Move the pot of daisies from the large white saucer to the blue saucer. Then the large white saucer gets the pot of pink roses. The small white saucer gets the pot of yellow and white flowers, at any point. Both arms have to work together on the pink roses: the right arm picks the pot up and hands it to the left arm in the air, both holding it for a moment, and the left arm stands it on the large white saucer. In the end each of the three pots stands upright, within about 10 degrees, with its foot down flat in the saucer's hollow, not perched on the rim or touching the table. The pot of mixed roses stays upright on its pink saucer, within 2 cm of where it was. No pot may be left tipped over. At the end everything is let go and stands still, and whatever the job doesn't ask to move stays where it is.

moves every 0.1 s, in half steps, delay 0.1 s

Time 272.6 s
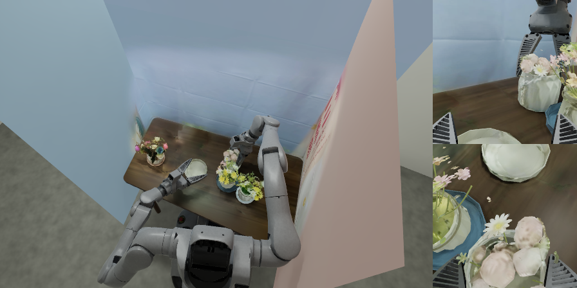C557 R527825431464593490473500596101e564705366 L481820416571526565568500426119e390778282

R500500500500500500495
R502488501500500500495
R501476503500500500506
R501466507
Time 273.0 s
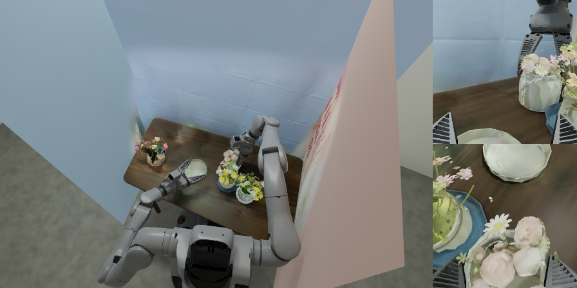C557 R528824430464593490473500596101e564705366 L481820416571526565568500426119e390778282

R499476506
R496476507
R496470507
R495464509
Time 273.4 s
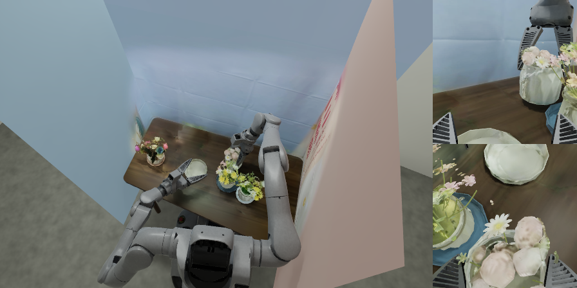C557 R529820431464593489472500596101e564702365 L481820416571526565568500426119e390778282

R495474509
R496486507
R495494504
R494494503
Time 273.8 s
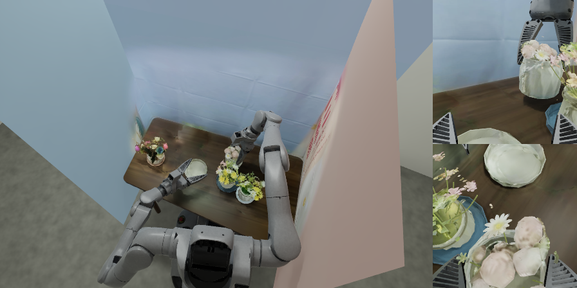C557 R529817431464593490473500596101e564701365 L481820416571526565568500426119e390778282

R494494503
R496496503
hold
hold
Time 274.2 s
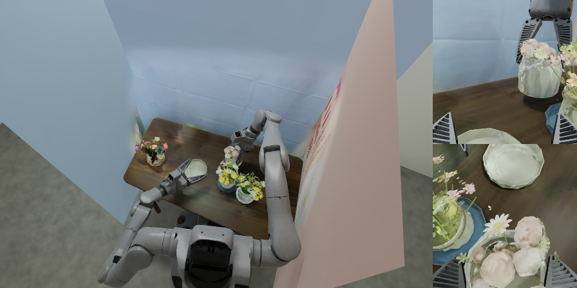C557 R528816432464593490473500596101e564701365 L481820416571526565568500426119e390778282

hold
R490498506
R480498512
R474502513
R474506510
R475506509
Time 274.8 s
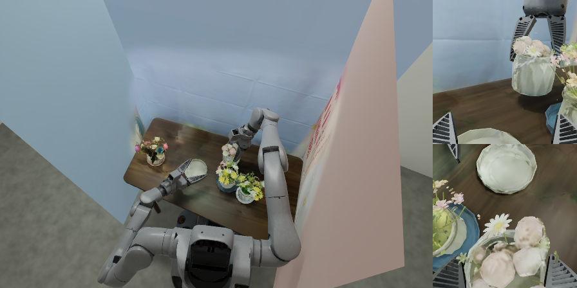C557 R524815435464593491473499596101e563703365 L481820416571526565568500426119e390778282

R478508506
R476508502
R472506500
R470506499
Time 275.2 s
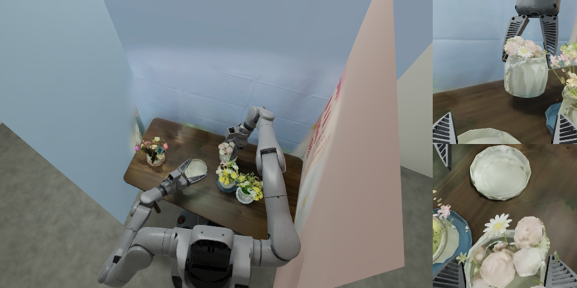C557 R520815437464593491473499596101e562706366 L481820416571526565568500426119e390778282

R470506499
R469506498
R475506500
R475506495
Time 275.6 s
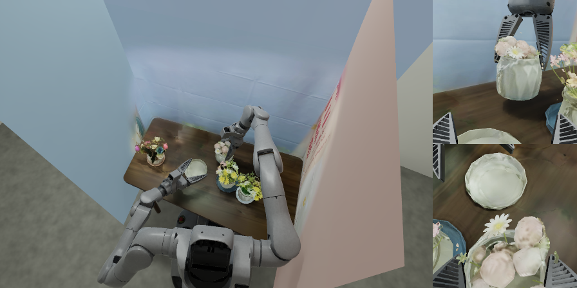C557 R514814438464593491473499596101e559708366 L481820416571526565568500426119e390778282

R474508490e472492500
R471504490e470486499
R474502492
R477500496
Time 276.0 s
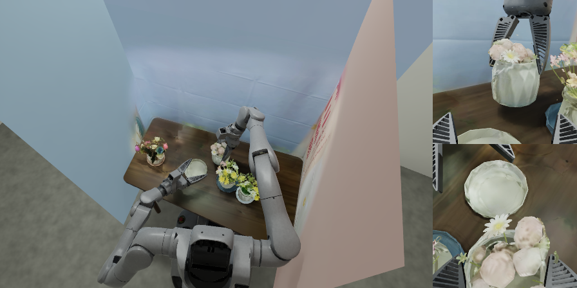C557 R508815436464593490473500596101e556707366 L481820416571526565568500426119e390778282

R479500497
R482500499
R483500497
R484500496
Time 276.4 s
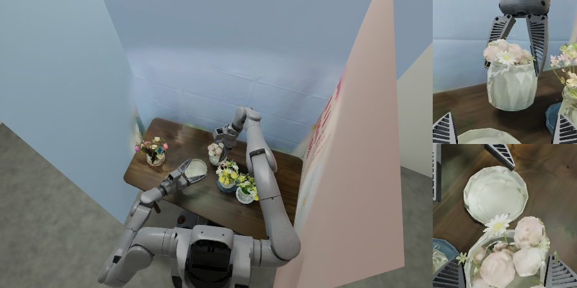C557 R505815435464593490473500596101e553706366 L481820416571526565568500426119e390778282

R486500497
R487500499
R487500499
R489500499
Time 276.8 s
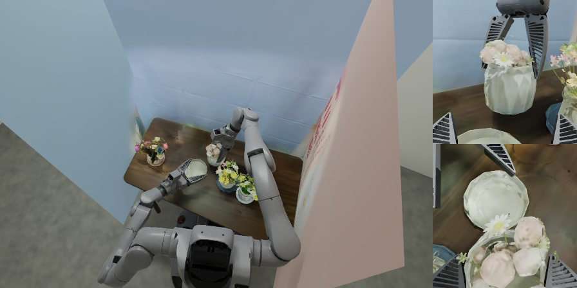C557 R502815434464593490473500596101e551705366 L481820416571526565568500426119e390778282

R489502499
R491500500
R491500500
R491500500
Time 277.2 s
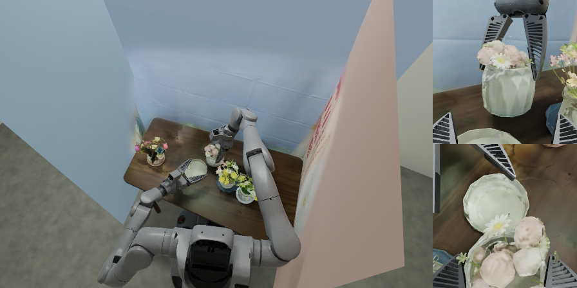C557 R500815434464593490473500596101e550704366 L481820416571526565568500426119e390778282

R494502499
R494500499
R493500501
R493500501
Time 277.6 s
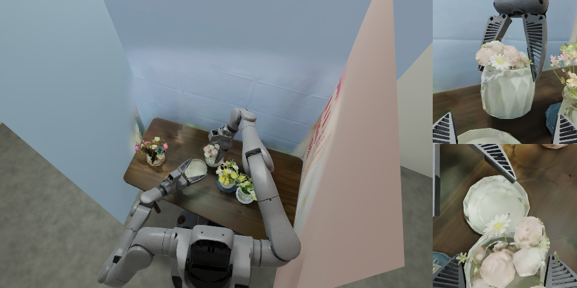C557 R499815433464593490473500596101e549703366 L481820416571526565568500426119e390778282

R495500502
R495500502
R493500501
R493500501
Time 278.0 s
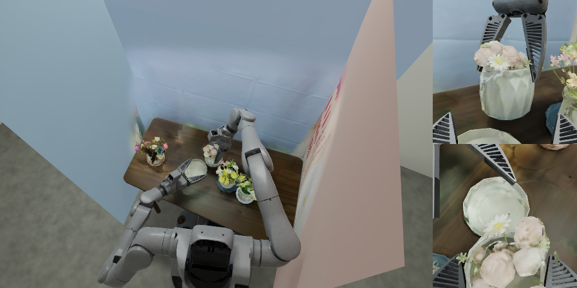C557 R498815433464593490473500596101e549703366 L481820416571526565568500426119e390778282

R493502501
R494502499
R494500499
R495500502
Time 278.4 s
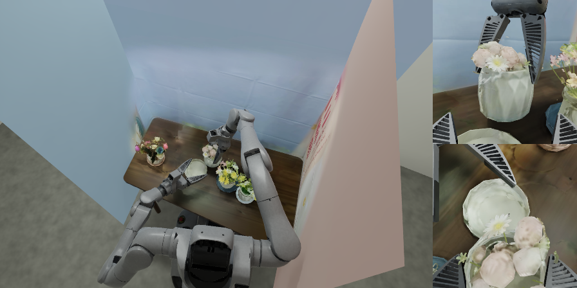C557 R497815433464593490473500596101e548703365 L481820416571526565568500426119e390778282

hold
hold
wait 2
L523502520
L544504541
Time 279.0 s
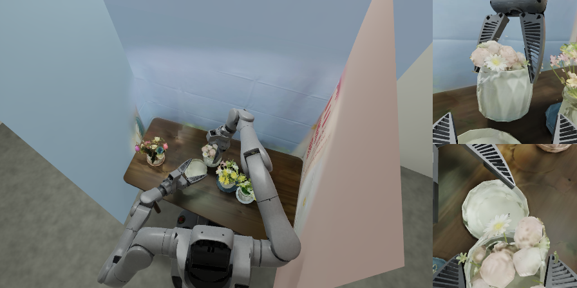C557 R497815433464593490473500596101e548703365 L482820417571526565568500426119e390779283

L547502552
L532498541
L527496534
L527502529
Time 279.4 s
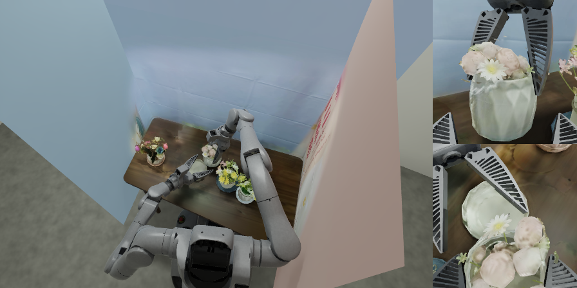C557 R497815433464593490473500596101e548703365 L490821424571526565567500426119e393783292

L525500528
L520500525
L513500517
L511500513
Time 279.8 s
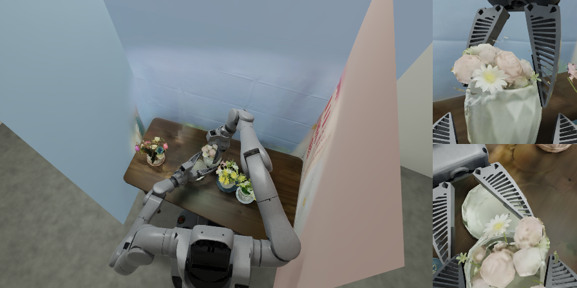C557 R497815433464593490473500596101e548703365 L494821429571526565568500426119e396786297

L512502511
L509502512
L508502509
L508502509
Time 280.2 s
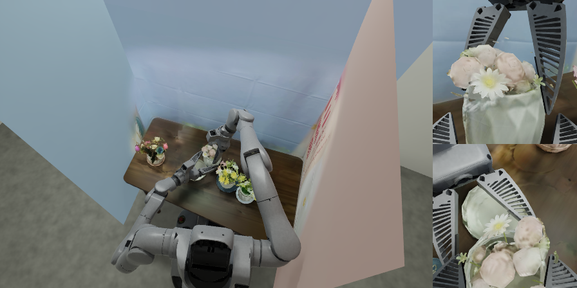C557 R497815433464593490473500596101e548703365 L496822431571526565568500426119e397787299

L508502509
L508502509
L506502506
L502500501500500500495
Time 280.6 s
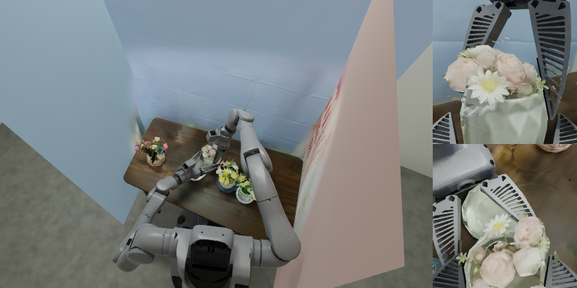C557 R497815433464593490473500596101e548703365 L498822433571526565568500426119e398788301

L500502500500500500495
L500502500500500500491
L500500500500500500491
L503498499500500500491
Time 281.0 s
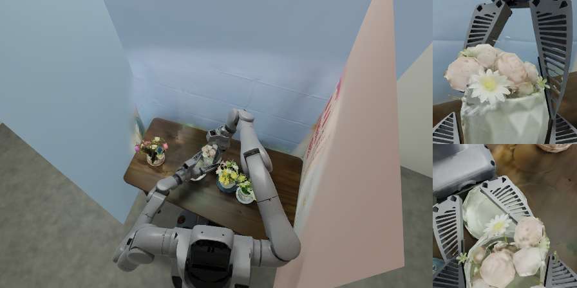C557 R497815433464593490473500596101e548703365 L498822433571526565568500426108e398788301

L503498499500500500491
L500500500501500498491
L500500500501500498495
L500498500500500500495
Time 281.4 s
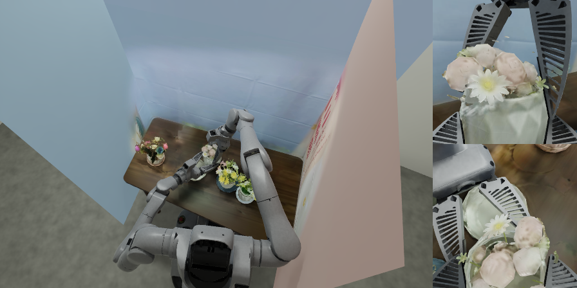C557 R496815433464593490473500596101e548703365 L498822433571526565568500426102e398788301

L500498500500500500495
L500500500500500500506
hold
hold
R501500498500500500520
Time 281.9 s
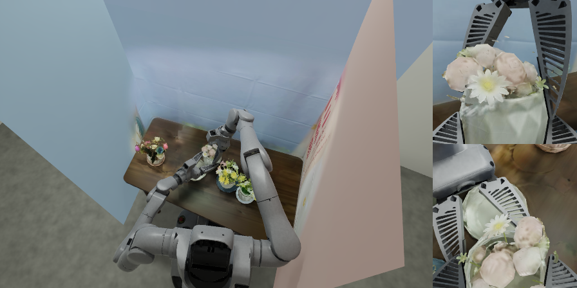C557 R496815433464593490473500596101e548703365 L498822433571526565568500426102e398788301

R501500498500500500520
R502498501500500500513
R500496504
hold
